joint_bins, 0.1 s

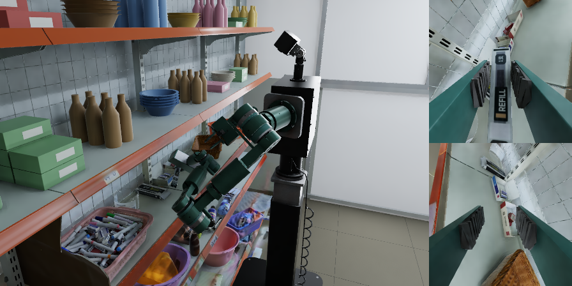R joints 110 -87 -90 -116 -148 -81 113, 430 -167 155, 55 66 -51, 77 -18 61, 43. L joints 54 55 -24 -118 -3 57 -17, 446 169 149, 64 -57 -52, -76 -37 -53, 26. Camera -225 1396 779, 35 -87 -34, -93 -37 0

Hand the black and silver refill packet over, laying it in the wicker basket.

130 126 124 128 123 126 128 138 126 130 130 129 128 129 130 0
